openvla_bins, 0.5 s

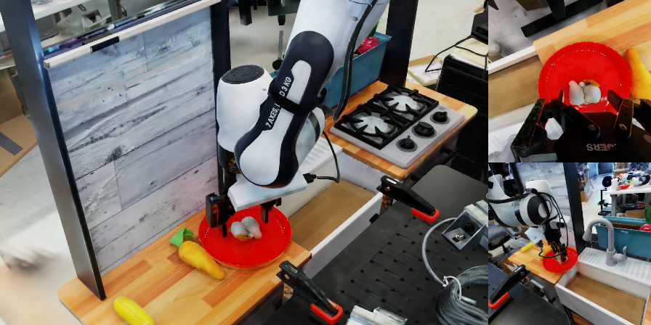R 0 128 1103, 0 79 62, -90 27 -34, 84. Camera 810, 0 -79 -62

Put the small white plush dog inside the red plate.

130 94 99 128 128 128 255
